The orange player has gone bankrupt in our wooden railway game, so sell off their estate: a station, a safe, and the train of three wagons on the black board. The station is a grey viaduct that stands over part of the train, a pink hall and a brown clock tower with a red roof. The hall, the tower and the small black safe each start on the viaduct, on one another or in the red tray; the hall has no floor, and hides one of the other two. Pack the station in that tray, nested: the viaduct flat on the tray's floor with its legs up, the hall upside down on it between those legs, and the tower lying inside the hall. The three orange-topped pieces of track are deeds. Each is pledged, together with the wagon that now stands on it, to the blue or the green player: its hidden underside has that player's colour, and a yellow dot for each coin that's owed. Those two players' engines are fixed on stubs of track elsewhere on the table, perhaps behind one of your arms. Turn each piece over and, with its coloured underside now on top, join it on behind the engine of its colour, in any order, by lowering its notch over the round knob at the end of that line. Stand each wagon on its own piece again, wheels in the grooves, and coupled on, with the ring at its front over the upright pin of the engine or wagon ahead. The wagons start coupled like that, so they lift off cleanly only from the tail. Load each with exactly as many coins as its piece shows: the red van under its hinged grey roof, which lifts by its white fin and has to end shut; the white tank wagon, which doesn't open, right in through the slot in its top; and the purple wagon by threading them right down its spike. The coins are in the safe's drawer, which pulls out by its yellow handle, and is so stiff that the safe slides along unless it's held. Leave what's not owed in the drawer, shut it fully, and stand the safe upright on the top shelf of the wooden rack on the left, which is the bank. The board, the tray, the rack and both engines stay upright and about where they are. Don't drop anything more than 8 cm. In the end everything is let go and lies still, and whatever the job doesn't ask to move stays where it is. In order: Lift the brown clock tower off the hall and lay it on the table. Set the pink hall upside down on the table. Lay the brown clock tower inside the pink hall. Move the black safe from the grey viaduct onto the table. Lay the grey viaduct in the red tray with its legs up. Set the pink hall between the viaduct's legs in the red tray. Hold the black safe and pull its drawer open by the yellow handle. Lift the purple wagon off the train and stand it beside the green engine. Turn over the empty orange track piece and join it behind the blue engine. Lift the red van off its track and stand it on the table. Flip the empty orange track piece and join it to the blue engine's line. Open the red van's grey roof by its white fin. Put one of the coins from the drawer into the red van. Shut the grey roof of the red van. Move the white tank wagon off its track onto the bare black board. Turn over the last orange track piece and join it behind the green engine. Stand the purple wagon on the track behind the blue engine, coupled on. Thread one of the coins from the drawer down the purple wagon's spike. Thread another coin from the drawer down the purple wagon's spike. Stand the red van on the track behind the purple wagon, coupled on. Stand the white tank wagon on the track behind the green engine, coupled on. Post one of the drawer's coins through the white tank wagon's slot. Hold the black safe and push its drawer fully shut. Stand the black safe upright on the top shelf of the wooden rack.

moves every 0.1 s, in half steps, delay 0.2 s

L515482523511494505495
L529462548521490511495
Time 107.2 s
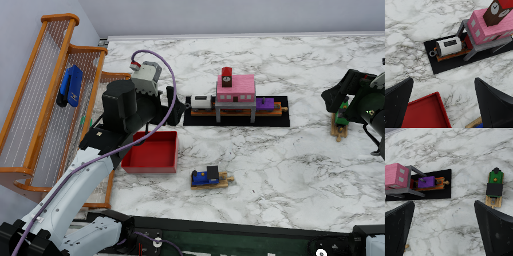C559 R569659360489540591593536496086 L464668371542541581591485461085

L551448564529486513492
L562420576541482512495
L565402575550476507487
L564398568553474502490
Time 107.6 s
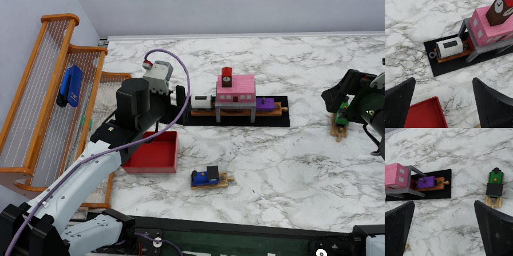C559 R569659360489540591593536496086 L470670375536543583593493463077

L573408555553468497486
L580414545554464496492
L587434523552460490487
L583452504549458487492
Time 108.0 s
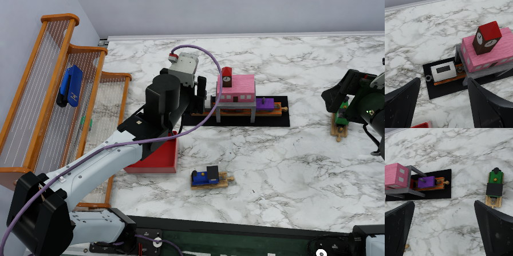C559 R569659360489540591593536496086 L484666381528529592595505470060

L572472487544456480495
L565490477541454476500
L538488508530464475500
L517480542522474478500
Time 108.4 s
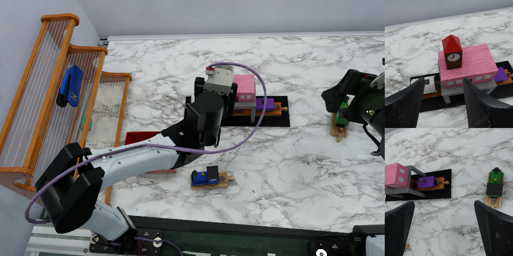C559 R569659360489540591593536496086 L501668378516512598598508483052

L494462548517484479500
L493446541516488481500
L500450518513494484500
L504462506508496488500
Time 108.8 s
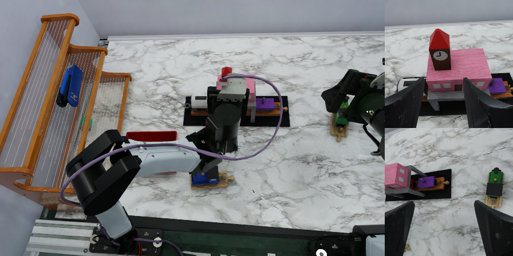C559 R569659360489540591593536496086 L502670382506505600600505493052

L504468504507498490500
L504470504506498492500
L504470504506498492500
L504470504506498492500
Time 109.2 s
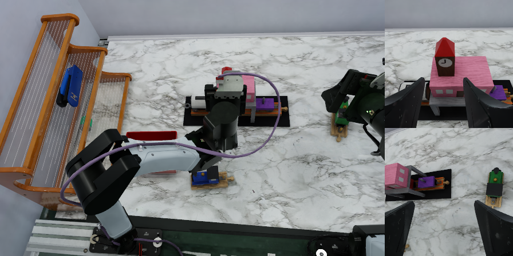C559 R569659360489540591593536496086 L501669382505504600600503495052

L506470505506500492500
L506470505506500492500
L506472505505500494500
L506472505505500494500
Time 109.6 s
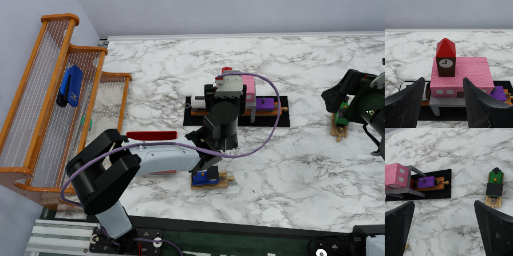C559 R569659360489540591593536496086 L501669382505504600600503495052

L506472505505500494500
L506472505505500494500
L507472504505500494500
L506472505505500494500
L504472504505500494500
L508472511506498492500
L511472514506498492500
L511472514508498493500
L510480512505498494500
L506486510
L504488506
L504488504502500496500
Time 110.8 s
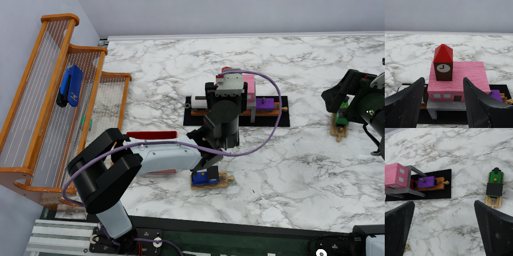C559 R569659360489540591593536496086 L502668383504502600600501496052

L504488504
L504490504
L504490504
L504490504
L504488504
L504490504
L504490504
L504490504
L504490504
L504490504
L503490504
L503494504
hold
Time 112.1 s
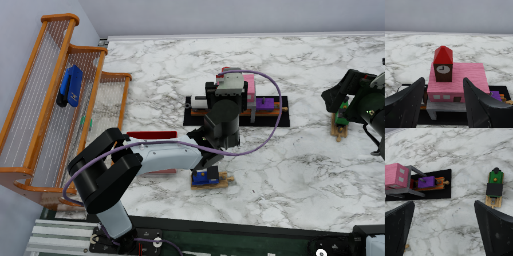C559 R569659360489540591593536496086 L503666383504501600600500496052

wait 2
L504504515500502500500
L504506527500504500500
L506508532
L507510530501506498500
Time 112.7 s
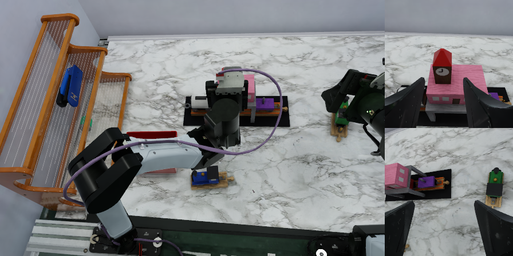C559 R569659360489540591593536496086 L503666385504501600600500496052

L511506523501508498500
L512504520504508497500
L511502519504506497500
L511500519504506497500
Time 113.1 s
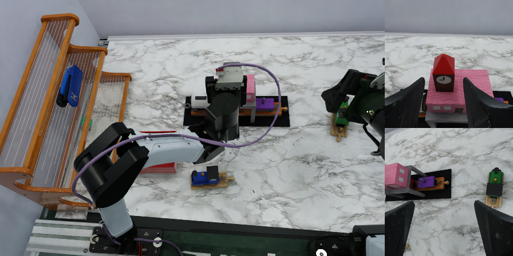C559 R569659360489540591593536496086 L502669389504502600600501496052

L509498513502506496500
L507494508502504496500
L507492504
L506496501
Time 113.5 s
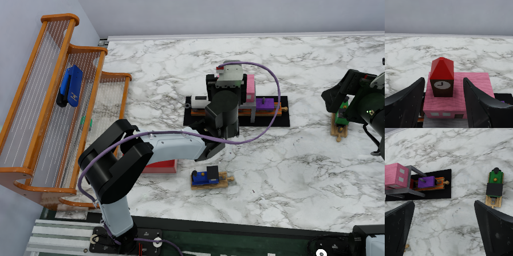C559 R569659360489540591593536496086 L503670391505501600600500495052

L504502497500502500500
L504502497
L504502497
L504502497
L504502497
L504502497
L504502497
L503502499
L501502498
L501502498500502500460
L503502499500502500460
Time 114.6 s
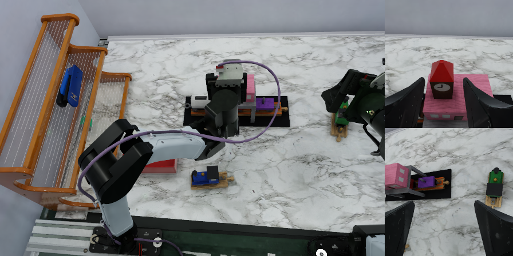C559 R569659360489540591593536496086 L503669391505501600600500495052

L501502498500502500460
L501502498500502500474
L503502499500502500474
L503502499500502500474
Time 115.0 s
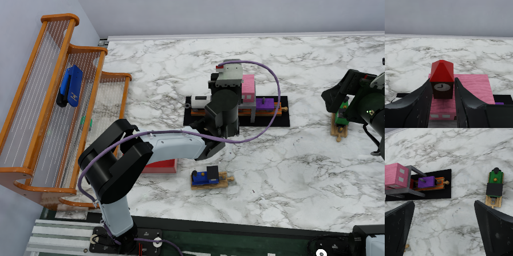C559 R569659360489540591593536496086 L503669391505501600600500495027

L501478498
L498454495
L498432495
L498410495
L492418521492506516490
L487442547479508537490
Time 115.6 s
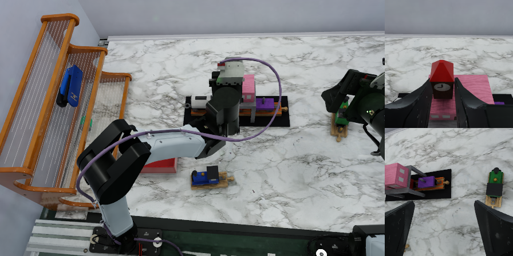C559 R569659360489540591593536496086 L503665392505502600600501495027

L466492572458510562490
L443540583442512580490
L419598571423518591490
L406644553408524595490
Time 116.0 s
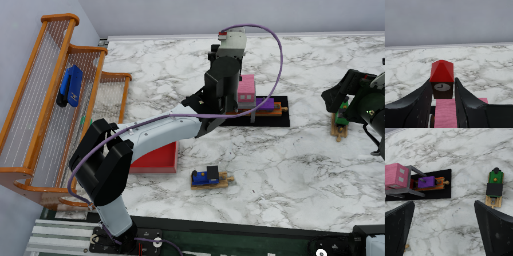C559 R569659360489540591593536496086 L501652403505510599599514494027

L385670518395528588490
L374666493390530577490
L364660459387530560490
L358654435384528547490
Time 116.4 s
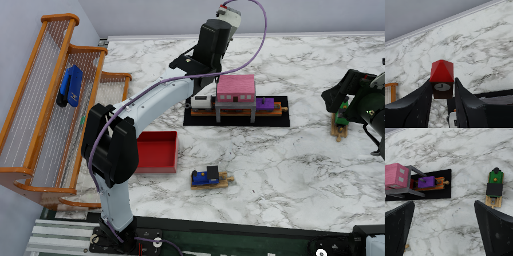C559 R569659360489540591593536496086 L486670415500551586586544474027

L360648405383526533490
L365638385384522522490
L378624365385518507490
L389610352387514497490
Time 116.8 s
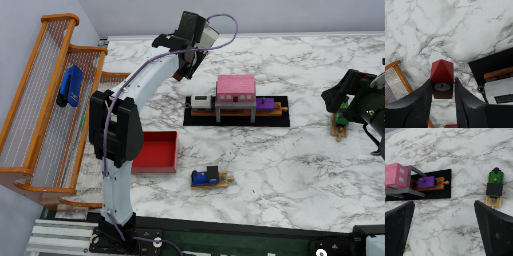C559 R569659360489540591593536496086 L464691410493586550575538446027

L420598370410512493490
L448590391431510490490
L481570423457508492490
L498560441471508495490
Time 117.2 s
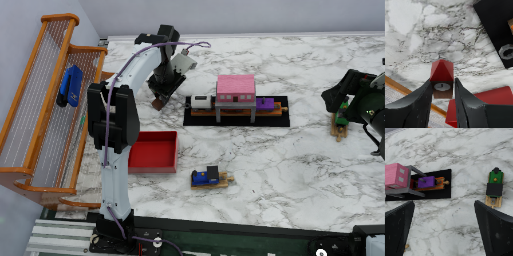C559 R569659360489540591593536496086 L447707396495599510575511434027

L503540459479506496490
L502526470486506497490
L503512481492504498490
L504504488496504498490
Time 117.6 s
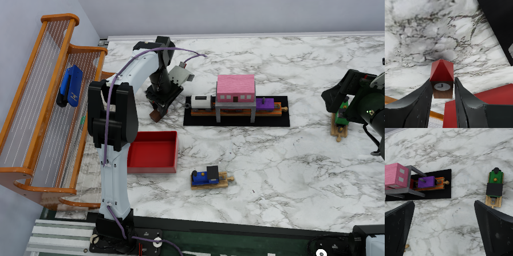C559 R569659360489540591593536496086 L447713392497600502574504432027

L503504486494502499490
L502504483494502499490
L501504480491502500490
L499504479491502500490
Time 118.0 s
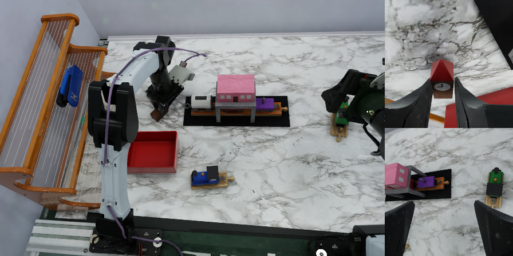C559 R569659360489540591593536496086 L448713393498600504573504432027

L500504478491502500490
L500504478491504500490
L500504478491502500490
L500504478491502500490
L500504478491502500490
L500504478491502500490
L500504478491502500490
L500504478491502500490
L500504478491502500490
L498502481493502501490
L499502484493502501490
L499502484493502501490
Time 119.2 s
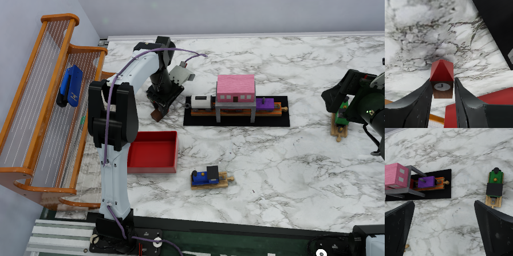C559 R569659360489540591593536496086 L448714393498600504573504432027

L498502486493502501490
L500500491
L501500494
hold
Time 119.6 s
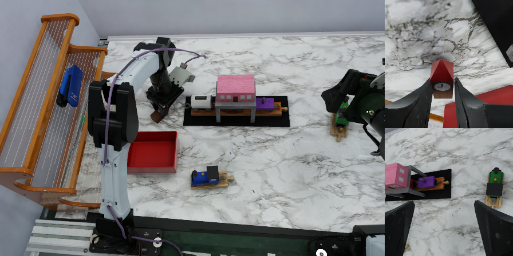C559 R569659360489540591593536496086 L448714391498600501573502431027

hold
hold
L501500498500500500520
L500500500500500500520
L500500500500500500519
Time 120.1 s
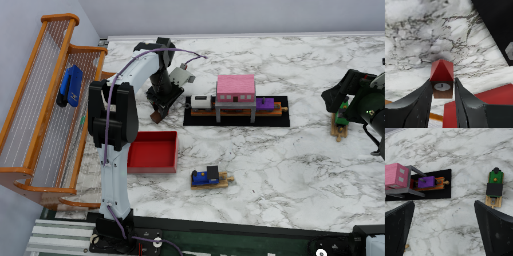C559 R569659360489540591593536496086 L448714391498600501573502431028

hold
hold
hold
hold
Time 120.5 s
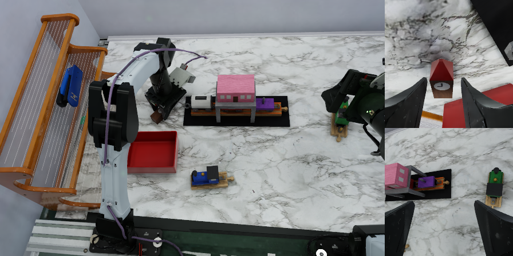C559 R569659360489540591593536496086 L448714391498600501573502431046

L494476499503500504500
L486450497505500507500
L487424498504500506500
L492400503506500505500
L524378514512510490500
L552374513513518478500
L577382507514530464511
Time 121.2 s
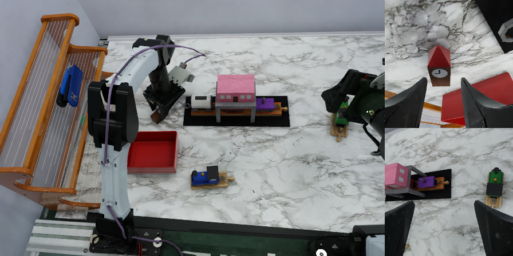C559 R569659360489540591593536496086 L448706390497600499572501431046

L596392506514536454511
L601400504518542451516
L602402507520542447509
L606400511528546445514
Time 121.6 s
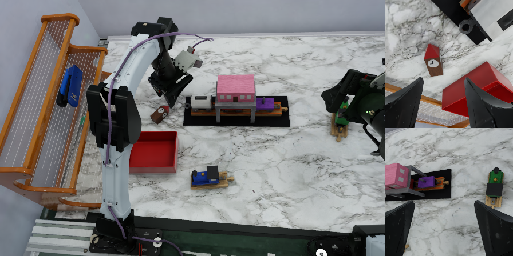C559 R569659360489540591593536496086 L459694392514599502561493421059

L612394518533548443509
L614394513537550440513
L618388515540552439507
L623384506541554436510
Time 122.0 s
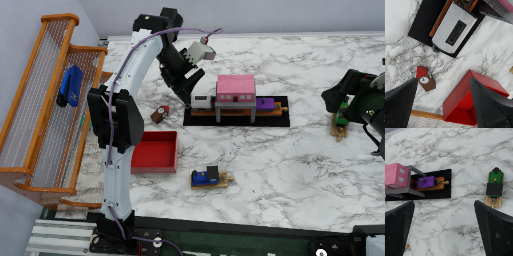C559 R569659360489540591593536496086 L473686392537593503541487410075

L626378503543558432506
L629382493541560431500
L632384486540562429500
L606430490533542447500
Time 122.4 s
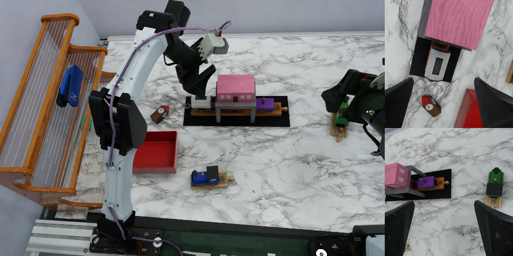C559 R569659360489540591593536496086 L489678390560580500514490402084

L576476496522524466500
L543490504517510479500
L525478513514504485500
L520478514512504486500
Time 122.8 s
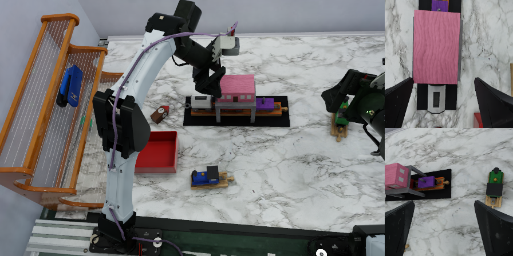C559 R569659360489540591593536496086 L500675388572570495496497400084

L516480513509504487500
L514480512507504486500
L512480511506504487500
L511482510505502489500
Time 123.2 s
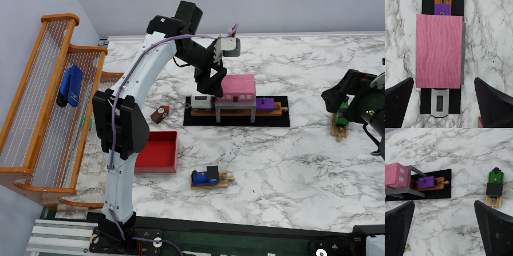C559 R569659360489540591593536496086 L501675389573568496496498400084

L511482510505502489500
L510482512505502489500
L510482512505502489500
L510482512505502489500
L510484512506502492500
L510484512506500492500
L510484512506500492500
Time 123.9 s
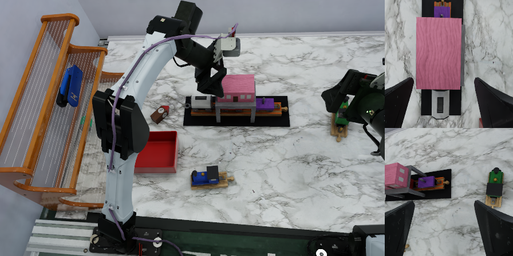C559 R569659360489540591593536496086 L502675388574568495495498400084

L507484513506500492500
L506486510504500493500
L506486510504500493500
L507486508504500493500
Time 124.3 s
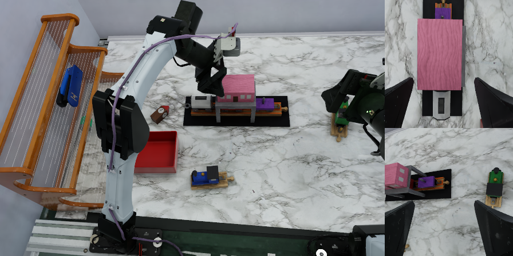C559 R569659360489540591593536496086 L502675389574567495495499400084

L507486508504500493500
L507486508504500493500
L506486510504500493500
L507486508504500493500
L505488507504500496500
L505488507504500496500
L505490507
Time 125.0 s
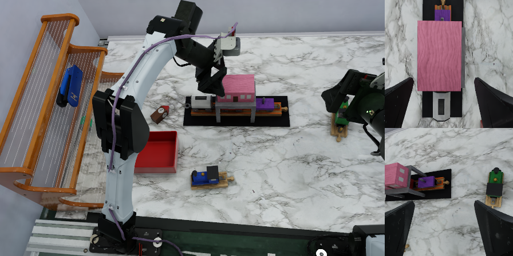C559 R569659360489540591593536496086 L502675389575566495494499400084

L503490508
L503488508
L503490508
L504490506
L504490506
L504490506
L504490506
L504490506
L513506506
L518520505502500496500
L521532502
L519524498
L521518499
